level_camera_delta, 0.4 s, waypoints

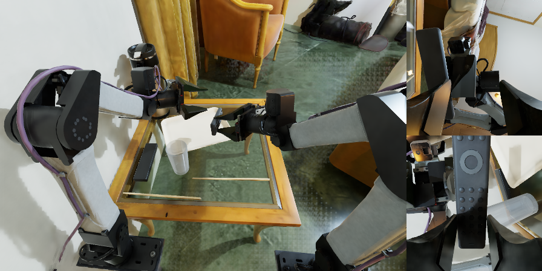R 33 409 439, -75 32 58, 11 92 -37, 40. L -20 360 504, 93 16 34, 8 -97 22, 65. Camera 567, -4 73 69, 100 5 0

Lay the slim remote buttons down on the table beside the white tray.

R502442497514501518483 L502501492497503496501
